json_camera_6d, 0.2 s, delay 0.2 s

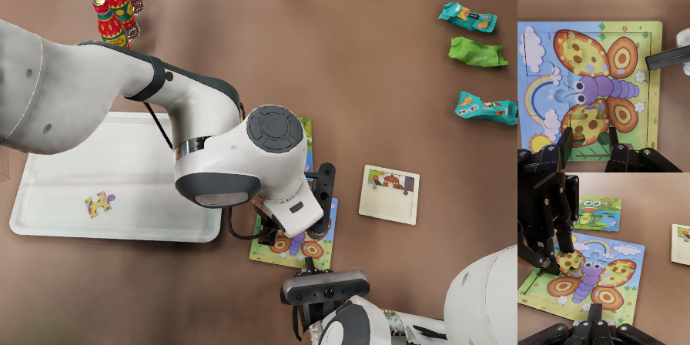R 93 170 847, -7 -42 90, 99 -9 4, 0. L 26 95 883, 1 43 90, -18 89 -42, 40. Camera 861, -1 -42 -91
{"right": {"position": [0.093, 0.170, 0.847], "rotation": [-0.070, -0.902, -0.426, 0.995, -0.095, 0.038], "gripper": 0.000}, "left": {"position": [0.026, 0.095, 0.883], "rotation": [0.983, 0.158, -0.090, -0.181, 0.889, -0.421], "gripper": 0.040}}

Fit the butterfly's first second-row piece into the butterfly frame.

{"right": {"position": [0.099, 0.181, 0.862], "rotation": [-0.068, -0.906, -0.418, 0.996, -0.085, 0.022], "gripper": 0.000}, "left": {"position": [0.028, 0.094, 0.885], "rotation": [0.983, 0.156, -0.092, -0.181, 0.890, -0.419], "gripper": 0.000}}
